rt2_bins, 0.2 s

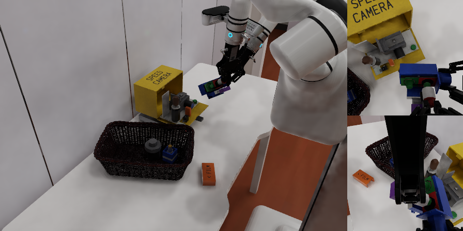R 291 -153 186, 34 55 -77, 90 -44 9, 28. L 268 -97 230, 10 -8 -99, -44 -90 2, 12. Camera -50 783 731, 42 -70 -58, -86 -51 0

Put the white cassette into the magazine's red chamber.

0 128 128 128 128 128 128 255 130 127 126 130 130 127 255
